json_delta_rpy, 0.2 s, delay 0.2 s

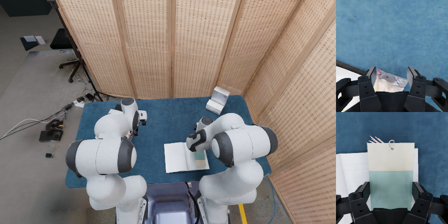R 346 -203 55, -2 1 -100, -2 -100 -1, 65. L 430 230 149, 0 0 -100, -100 -10 0, 50. Camera -169 29 1227, 57 -2 -82, -3 -100 0

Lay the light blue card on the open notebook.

{"right": {"position": {"x": 0.5, "y": -0.9, "z": -5.9}, "rotation": {"roll": -0.2, "pitch": 0.0, "yaw": -0.2}, "grip": 0.94}}
